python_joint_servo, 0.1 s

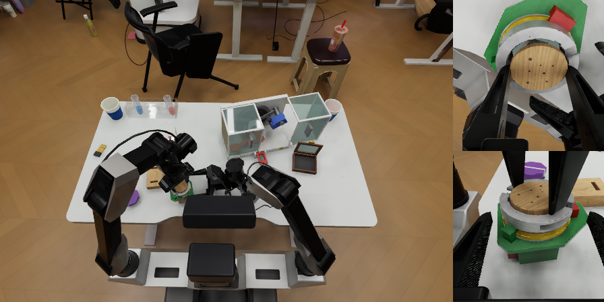R joints 46 133 -47 -76 49 -6, 245 98 79, -8 99 -7, 100 8 -2, 82. L joints -36 113 -92 68 -4 -79, 238 133 93, -1 -1 -100, 68 -74 0, 48. Camera -93 -26 896, 51 -1 -86, 0 -100 1
right.servo_j([0.798, 2.329, -0.816, -1.331, 0.851, -0.110])
right.gripper.move(0.082)
left.servo_j([-0.633, 1.978, -1.600, 1.191, -0.065, -1.382])
left.gripper.move(0.048)

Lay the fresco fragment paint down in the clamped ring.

left.servo_j([-0.633, 1.977, -1.599, 1.189, -0.065, -1.382])
left.gripper.move(0.060)
